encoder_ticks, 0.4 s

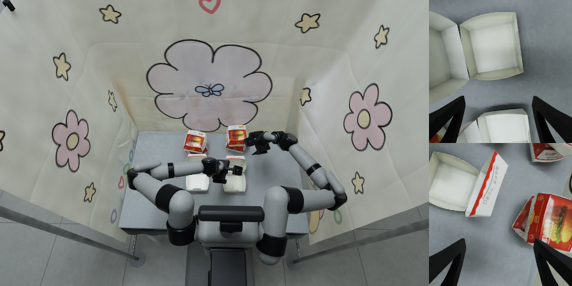R joints -32 61 -33 -114 -1 4 -70, 458 -141 219, 4 48 -88, 92 32 21, 73. L joints -52 43 -77 -129 4 58 -41, 321 -2 157, 4 -27 -96, -98 16 -8, 73. Camera -169 44 1326, 51 1 -86, 2 -100 0
1680,2743,1668,751,2035,2094,1250,73,1456,2534,1175,582,2098,2708,1578,73

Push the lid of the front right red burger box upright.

1692,2785,1677,745,2055,2058,1255,90,1445,2543,1176,549,2112,2771,1577,90
